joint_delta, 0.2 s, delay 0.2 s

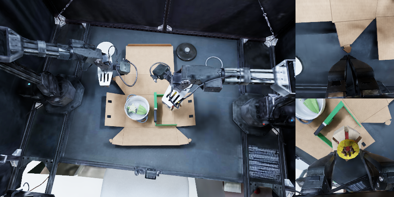R joints 1 8 -2 0 83 36, -8 -69 172, 1 -2 -100, 82 -57 2, 50. L joints 23 -11 49 0 51 14, 92 248 50, 0 -2 -100, -99 -12 0, 0. Camera -243 30 897, 29 2 -96, 10 -99 1

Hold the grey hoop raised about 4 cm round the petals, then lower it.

R523531477497484454459 L503501503501501499500
